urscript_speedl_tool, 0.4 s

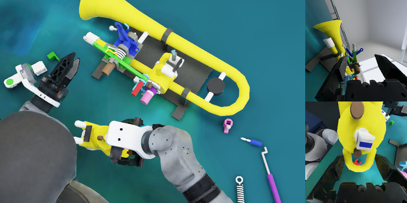R -79 849 229, -69 70 21, 17 -12 98, 67. L -178 787 405, 57 -21 79, 5 -96 -29, 67. Camera 949, 0 93 36, 100 0 0

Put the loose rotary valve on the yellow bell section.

speedl(in_tool([0.000, 0.000, 0.000, 0.00, 0.00, 0.00]), a=5) # right
rq_move(107) # right
speedl(in_tool([-0.001, 0.008, -0.010, 0.00, 0.00, 0.00]), a=5) # left
rq_move(49) # left
